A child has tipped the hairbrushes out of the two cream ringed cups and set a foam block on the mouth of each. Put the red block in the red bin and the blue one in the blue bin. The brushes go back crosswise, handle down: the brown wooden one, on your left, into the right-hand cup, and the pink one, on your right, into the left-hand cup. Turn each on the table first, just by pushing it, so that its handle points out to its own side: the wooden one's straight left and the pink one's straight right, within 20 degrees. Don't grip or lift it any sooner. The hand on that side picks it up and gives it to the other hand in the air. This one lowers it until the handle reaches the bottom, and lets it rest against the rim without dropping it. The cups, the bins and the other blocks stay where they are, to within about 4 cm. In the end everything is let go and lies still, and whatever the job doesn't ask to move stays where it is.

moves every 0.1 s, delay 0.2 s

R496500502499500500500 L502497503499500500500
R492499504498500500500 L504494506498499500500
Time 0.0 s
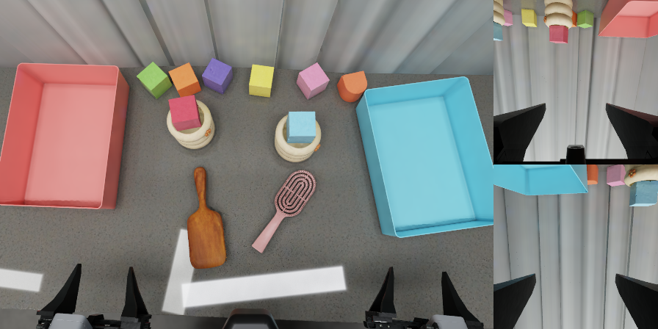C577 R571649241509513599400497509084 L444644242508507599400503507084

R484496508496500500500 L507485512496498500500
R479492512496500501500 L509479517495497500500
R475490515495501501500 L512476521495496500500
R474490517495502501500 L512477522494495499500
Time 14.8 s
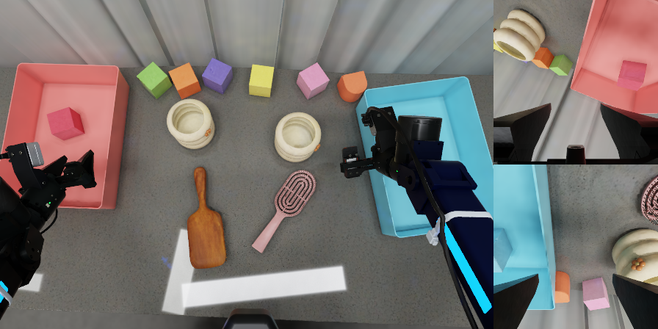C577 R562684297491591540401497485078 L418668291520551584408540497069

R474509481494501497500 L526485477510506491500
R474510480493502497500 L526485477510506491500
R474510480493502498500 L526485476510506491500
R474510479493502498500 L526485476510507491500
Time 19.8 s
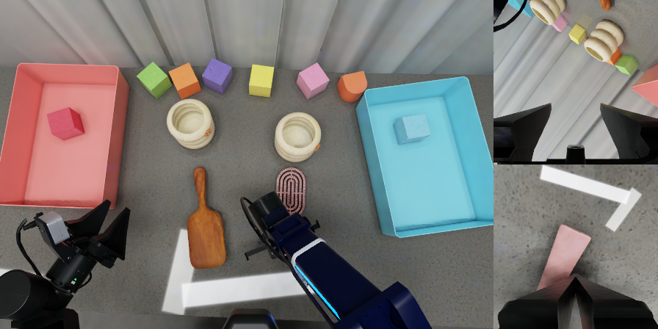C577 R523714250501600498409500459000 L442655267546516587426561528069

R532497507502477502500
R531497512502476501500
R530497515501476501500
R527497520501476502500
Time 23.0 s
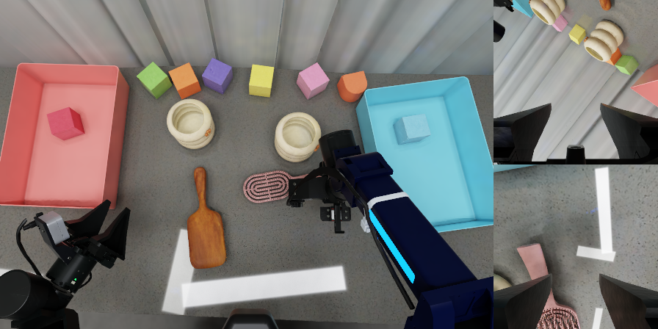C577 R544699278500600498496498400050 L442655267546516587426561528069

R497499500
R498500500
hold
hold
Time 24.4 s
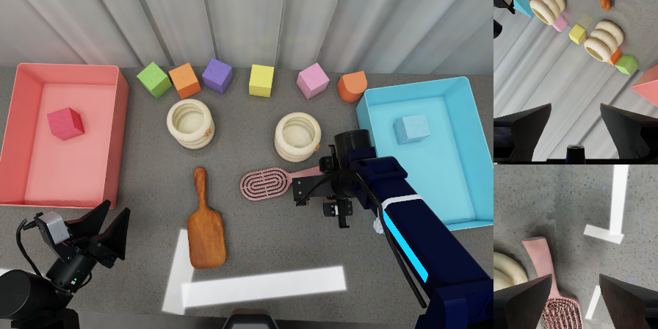C577 R541701283478597507507509401050 L442655267546516587426561528069

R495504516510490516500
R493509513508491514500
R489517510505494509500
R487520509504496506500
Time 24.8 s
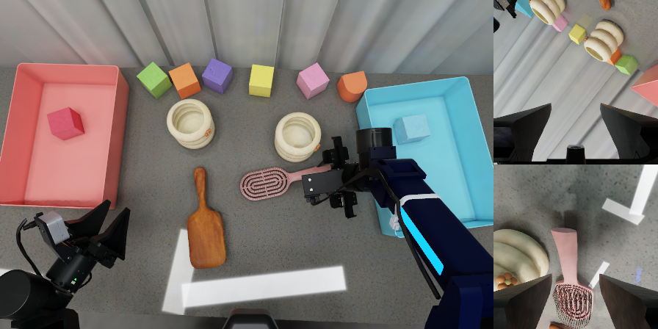C577 R539701289458589515516524404050 L442655267546516587426561528069

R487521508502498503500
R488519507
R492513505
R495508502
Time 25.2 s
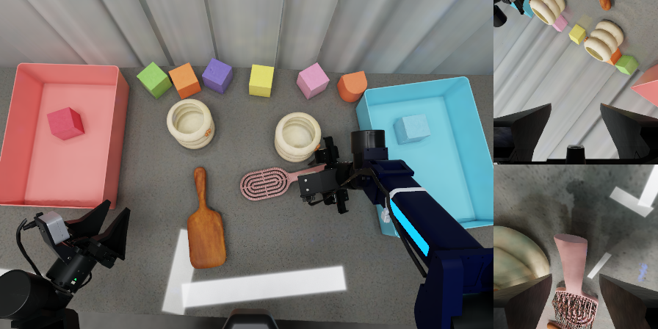C577 R534710292453587516519527406050 L442655267546516587426561528069

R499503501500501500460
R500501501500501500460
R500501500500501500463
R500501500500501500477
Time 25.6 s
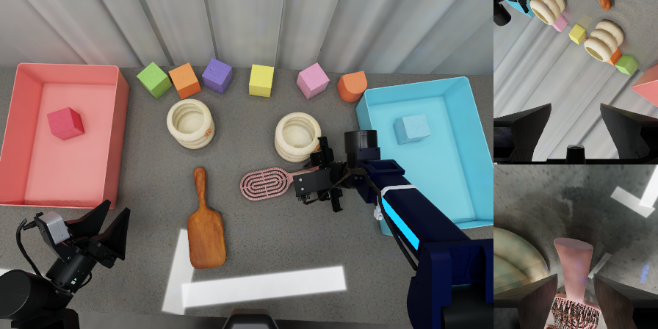C577 R533711292453587516519528406024 L442655267546516587426561528069

R500501500500501500477
R500501499499501500477
R500496499
R500491499
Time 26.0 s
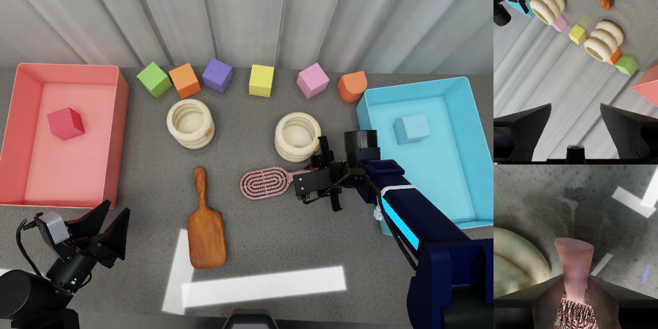C577 R533711293453587517518528406024 L442655267546516587426561528069

R499479498500501501490
R498469498501501502490
R493466494501504507490
R488469487500507512490
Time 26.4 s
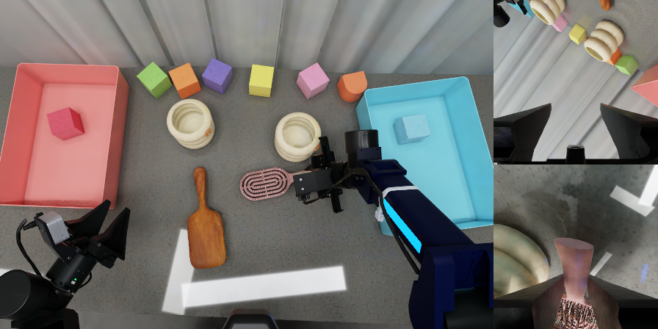C577 R533705292453587517517528406024 L442655267546516587426561528069

R481472481501509517490 L505499501
R478472482503511520490 L509498503
R477471484503511521490 L518496506
R477471486504512522490 L525494508499499499500
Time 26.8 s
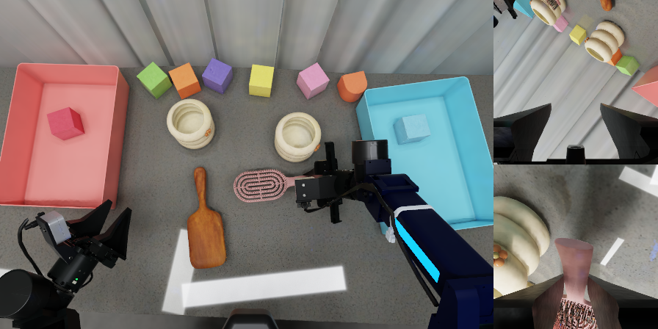C577 R529697284442578522502529404024 L445655267548516586426561529069

R476471493504512522490 L530493510
R474471499504512522490 L531494511499499498500
R472470509504512521490 L532495512
R470470514504512522490 L532494512
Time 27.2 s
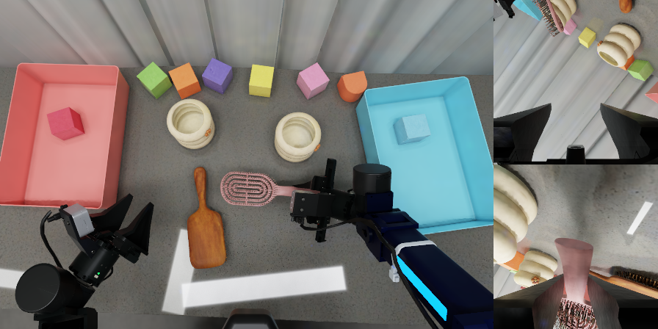C577 R521689279429562534480528406024 L457653270549516586427562530069

R470471517504512521490 L530494512499498498500
R474474516503511519490 L526496510499498498500
R481481513502508514490 L519498508498498499500
R487484512503508511490 L515498507
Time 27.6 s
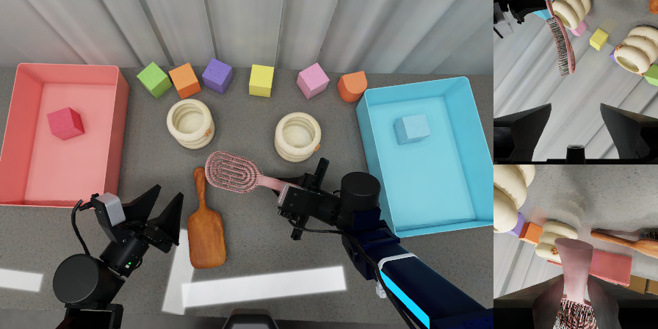C577 R510681283422543546461524411024 L469650274550515585429563531069

R490487510503507509490 L512498506
R490487509503506508490 L511500505499499499500
R492488508502505507490 L509500504
R494490507502505506490 L507500504
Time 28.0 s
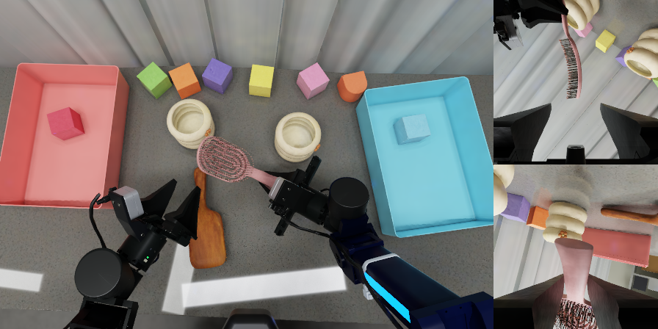C577 R505677286421533552452519414024 L475649276550516585429564530069

R497492506502504504490 L505498503
R497492506502504504490 L504500503
R496492506503504504490 L505499503
R495492506503504504490 L506500504
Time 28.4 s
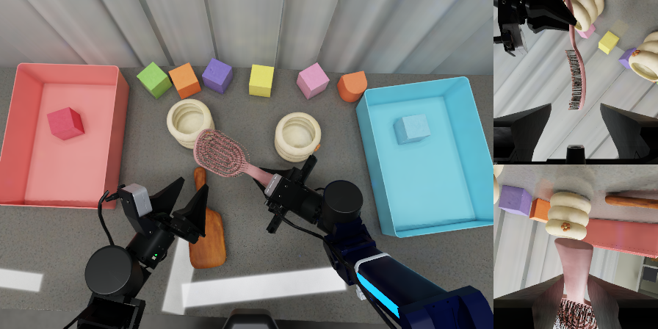C577 R503675287421529555447516416024 L479649276550515585429564530069

R497492506503503503490 L504500503
R500493505502502502490 L501501502
R501494505502502501490 L499502501
R501494505503502501490 L499501501
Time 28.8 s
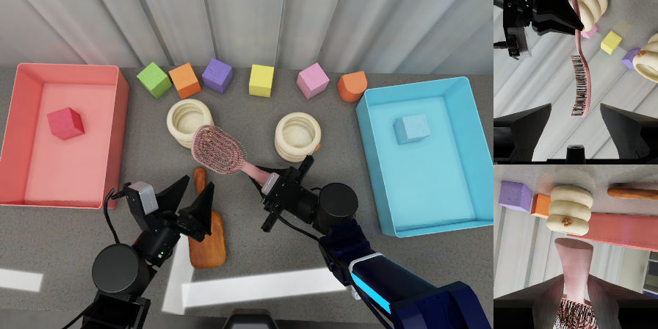C577 R502675288422526556445514417024 L480648277550515585429564530069

R501494504503502501490 L499501501
R501494504503501500490
R501494504
R501495503
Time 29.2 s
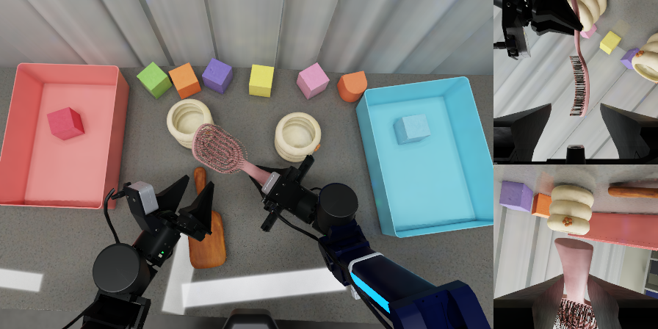C577 R502675288422526557445514418024 L480649277549516586429564529069

R501496502
R501497502
R501497501
R500498501
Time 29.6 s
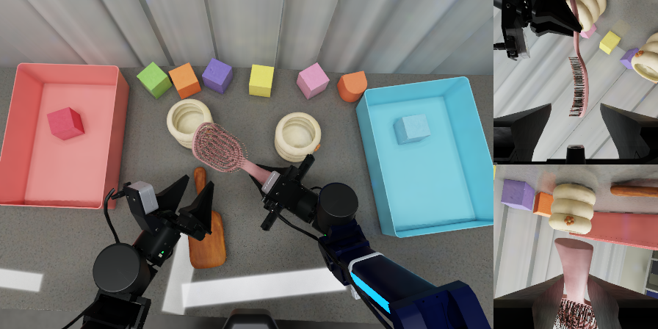C577 R502674289422525557444515418024 L480649277549516586429564529069

hold
hold
hold
L502501504
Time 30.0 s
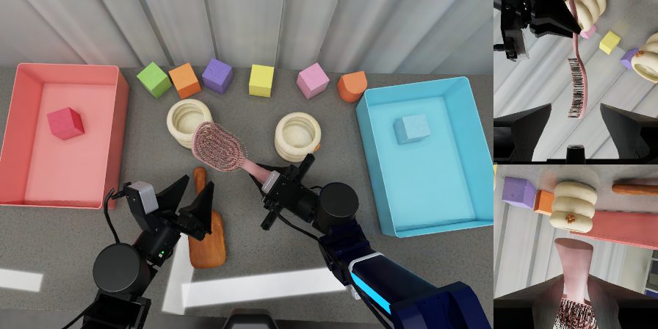C577 R502674289422525558444516418024 L480649277549516586429564529069

L503503508
L507505516500501499500
L510506523
L513506526500501498500
L514506526
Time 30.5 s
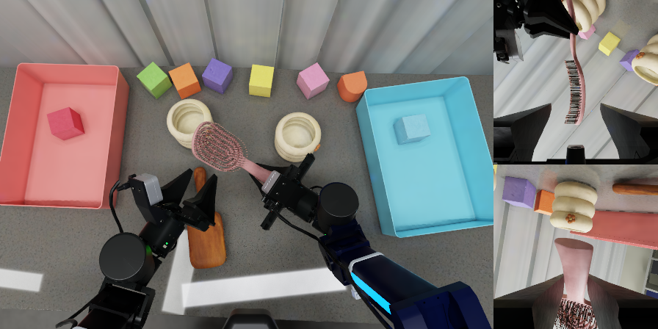C577 R502673289422525558444516418024 L482651283549517585429565528069

L512505522
L510504519
L507502513
L505502508
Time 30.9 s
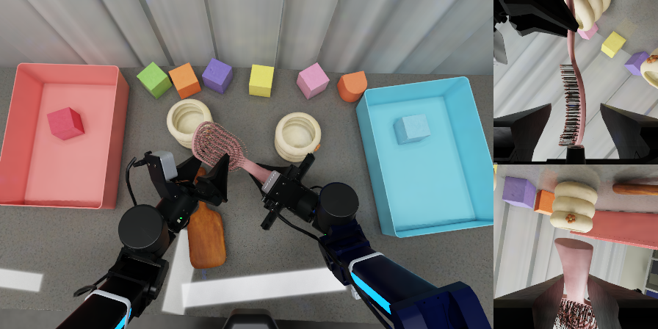C577 R502673289422525558444516418024 L487653292550516585430566529069

L502502504500501500460
L501502501500501500460
L500502500500500500460
L500501500500500500464
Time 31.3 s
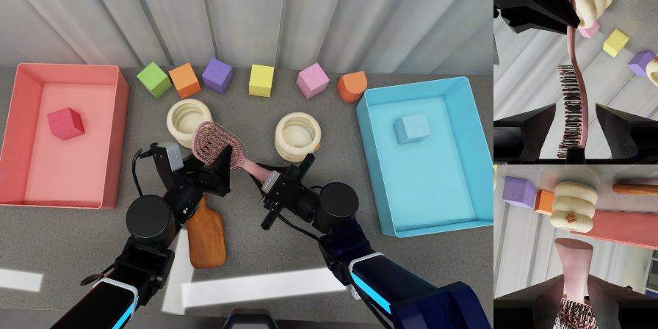C577 R502673289422525558444516418024 L488654294550516585430566529036

L500501500500500500474
L500501500500500500474
L500501500500500500474
R500500500500500501527
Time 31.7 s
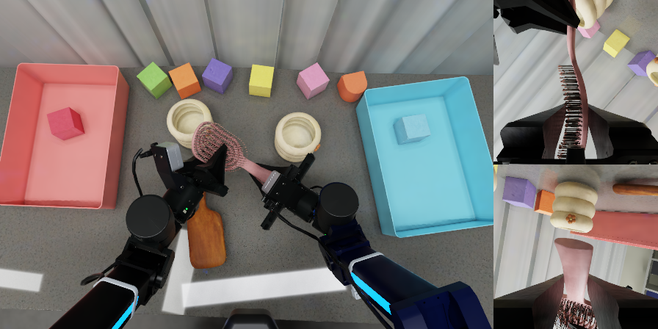C577 R502674289422525558444516418024 L488654294551516585431566529027

R500500500500500501527
R504499497500500501523
R508501492498500500506
R516498486
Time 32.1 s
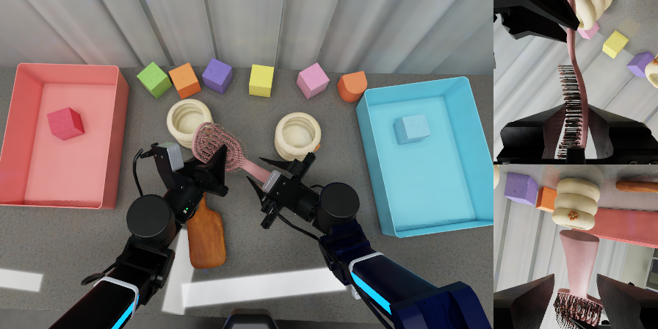C577 R503673289422524558444516419049 L488655294551516585430566529027

R521493481
R527492480498501501527 L497497503501500501490
R528492480497502503527 L494495506501499503490
R530492483495505507516 L487492512502498507490
